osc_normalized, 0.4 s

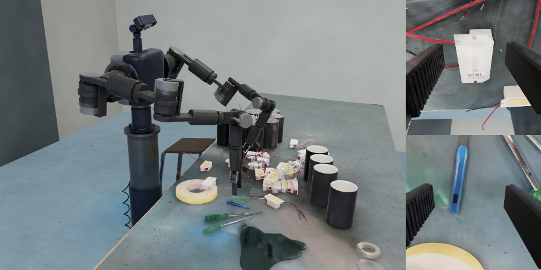R 573 -217 88, 5 0 -100, 2 -100 0, 61. L 484 193 62, -42 4 -91, -9 -100 0, 55. Camera 958 -1669 885, -33 88 -34, 94 35 0

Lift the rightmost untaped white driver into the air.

[0.000, 0.000, 0.000, 0.000, 0.000, 0.000, -0.65, -0.065, 0.022, -0.099, 0.004, -0.009, 0.020, -0.53]
